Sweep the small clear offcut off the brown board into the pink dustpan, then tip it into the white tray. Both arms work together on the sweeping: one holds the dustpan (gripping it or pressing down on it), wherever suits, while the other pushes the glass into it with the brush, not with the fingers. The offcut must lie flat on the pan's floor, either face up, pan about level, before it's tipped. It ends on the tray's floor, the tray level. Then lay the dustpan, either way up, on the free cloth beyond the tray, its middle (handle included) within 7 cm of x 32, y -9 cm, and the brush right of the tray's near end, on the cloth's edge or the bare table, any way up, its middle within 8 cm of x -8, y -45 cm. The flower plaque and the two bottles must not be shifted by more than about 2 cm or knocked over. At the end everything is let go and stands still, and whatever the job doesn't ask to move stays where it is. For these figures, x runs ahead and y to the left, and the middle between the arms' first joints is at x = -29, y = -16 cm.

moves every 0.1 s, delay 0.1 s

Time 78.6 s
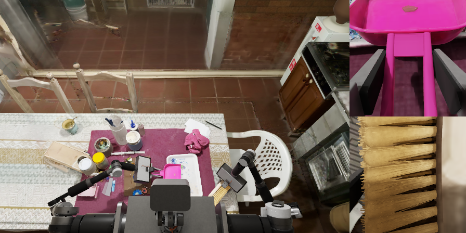C556 R575821337482597485430499572066e639799297 L480824361577564504500505400032e347787311

R503509496 L505494501501500509490e498475540
R504509496 L505493501501500509490e492463550
R503508498 L503495498500501511490
R502508498 L505491501501501510490
R501505499 L503494501501501505490
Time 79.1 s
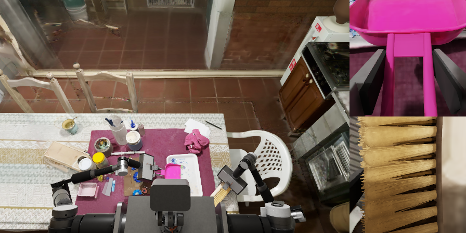C556 R577826336482597485430498572066e642798292 L482821361563577504499505400032e350777328

R501504499 L504494501501500504490
R501504499 L503494500500500506490
R501504499 L505492499500500505490
R500504500 L504493500501499505490
R500504500 L504493500501500505490
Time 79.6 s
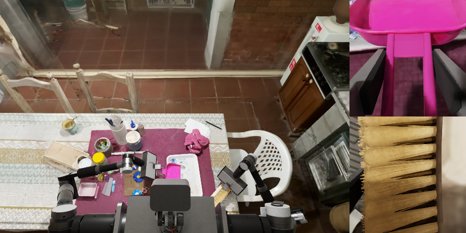C556 R577828336482597485430498572066e642798291 L483819361555583503499505400032e357776336

R500503499 L503494500501500504490
R500502499 L503495500501500504490
R500502500 L502496500
L503496500500500502490
R501501500 L502497500500499503490
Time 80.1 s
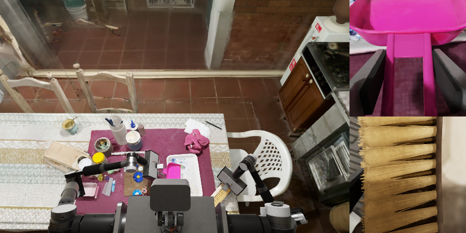C556 R577829335482597485430498572066e643799290 L484816361549587504498506400032e364778339

R500502500 L503496500500500502490e518515494
L502497499500500502490e520519490
R500501500 L504497499499499501490
L502497500500500502490e519516492
R500502500 L501497500500500502490e523521487
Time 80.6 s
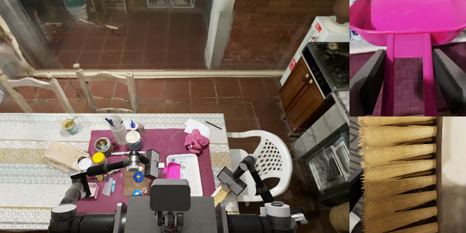C556 R577829336482597485430498571066e643798290 L484814363544590505498507400032e371782338

L504497498499500501490
L502498499
L500499500e514515487
R500501499 L498499500e510512490
R500502499 L500498499
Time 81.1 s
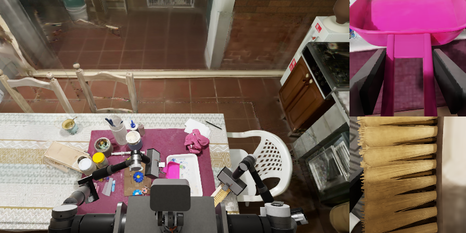C556 R577830336482597485430498571066e643798290 L486814360543590502497504400032e377786335

R500502500 L497499501e486484513
R500501500 L497499501
R500502500 L497500500
L496500501
L498499501
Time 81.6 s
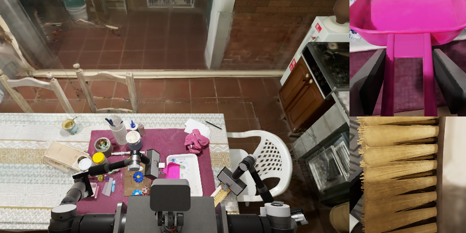C556 R577830336482597485430498571066e643799289 L484813361544590503498505400032e371780340

hold
hold
hold
L499501506500499497490
L498502511500498494490
L496502513500498494490e497520477
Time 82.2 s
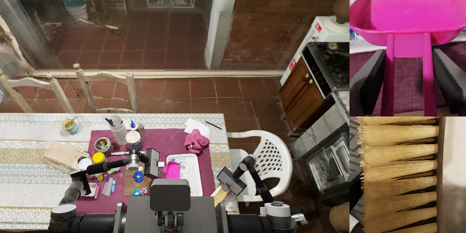C556 R577830336482597485430498571066e643799289 L484812364548588505499506400032e369780339

L496502514500498494490e503525473
L499501512499497493490
L498502513499497493490
L497502514500497494490e499514480
L496503513500497494490e502516479
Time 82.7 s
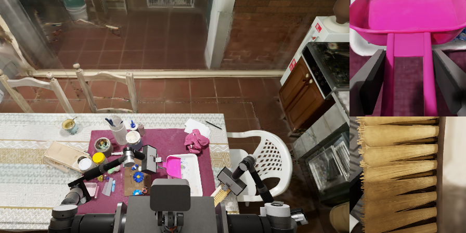C556 R577830336482597485430498571066e643799289 L482813372557582507504506400032e366787329

L498502512499497493490
L496502512500497494490
R500500499499500500518 L497503513501495495490
R501500499499500500518 L496504513500494495490
R500500500500501500506 L497503513500494495490
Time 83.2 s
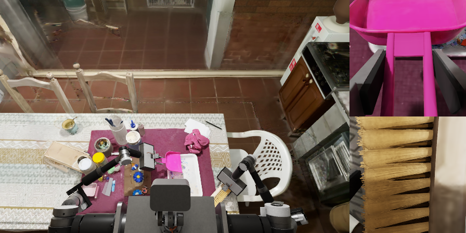C556 R577831335482597485430498571083e643799289 L482814379566574512512505401032e365792321

L496503513501493495490
L498502507501496497490
R500495501 L498503505500496498490
R500489501 L498502508501494497490
R500486501 L497503508501494497490
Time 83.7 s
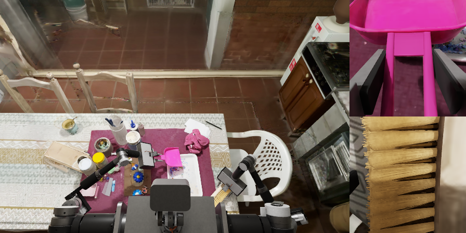C556 R578829335483597484431500572083e642798290 L480816384569569521523506403032e364795315

R500486502 L498503508500494497490
R499487502 L498503508500494497490
R499487503 L498503507501494497490
R499487505 L498503507501494497490e498504490
R499487505 L498504507501494498490e499504490
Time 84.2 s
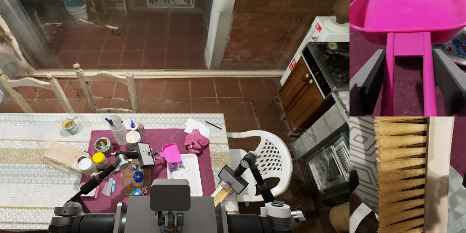C556 R578822336483597484431500572083e641798295 L479816389570564530535506406032e365798308

R500487505 L497503507501493498490
R500487505 L498503506501493497490
R499487505 L499503506501494498490
R499487505 L499503506500494498490e505505491
R500487505 L499502507500493498490
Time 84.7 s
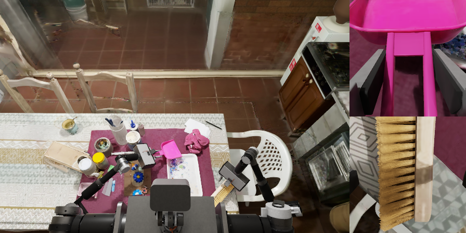C556 R577815339483597484431500572083e638797302 L478818393568561540546506412032e367802302

R500487505 L498503507501493498490
R499487505 L499503506501494498490
R499493503 L498505508501492498490
L499505512501489497490
L500505511501489497490
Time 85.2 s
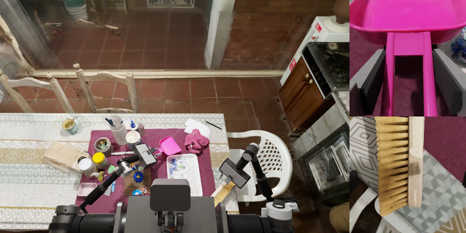C556 R577810340483597485430499572083e636797306 L477819398563557552560506420032e374806294

L500504512501490497490e520508484
L501505512501490497490e521507486
L501505512501489498490
L501504506500493499490
L503503507500494499490
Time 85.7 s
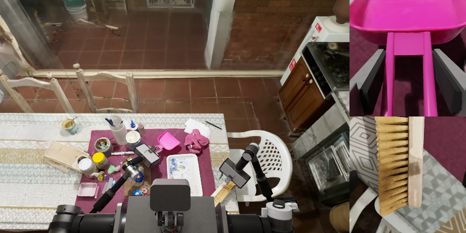C556 R577810340483597485430499572083e636797306 L477822404555554564574505432032e388810286

L503504512501492498490
L504504512501491498490
L503505510500492499490
L505504510500493499490e522501498
L505504511500493499490
